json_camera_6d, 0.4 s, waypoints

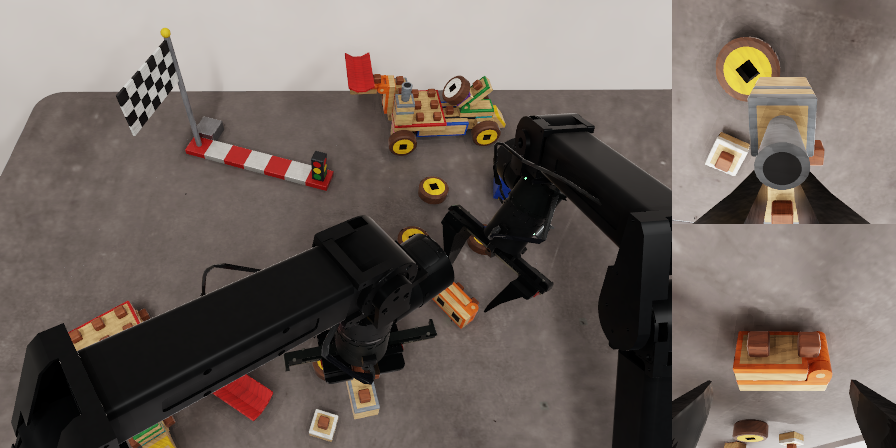R 193 89 749, -39 76 53, 61 64 -46, 81. L 29 180 633, 0 57 82, 98 -16 11, 13. Camera 714, 0 -58 -81
{"right": {"position": [0.193, 0.089, 0.749], "rotation": [0.687, -0.140, 0.713, 0.613, 0.640, -0.465], "gripper": 0.081}, "left": {"position": [0.029, 0.180, 0.633], "rotation": [-0.197, -0.804, 0.561, 0.980, -0.164, 0.110], "gripper": 0.013}}

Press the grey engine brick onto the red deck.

{"right": {"position": [0.193, 0.088, 0.749], "rotation": [0.687, -0.140, 0.713, 0.613, 0.639, -0.464], "gripper": 0.082}, "left": {"position": [-0.079, 0.138, 0.615], "rotation": [-0.711, -0.574, 0.406, 0.703, -0.580, 0.411], "gripper": 0.000}}
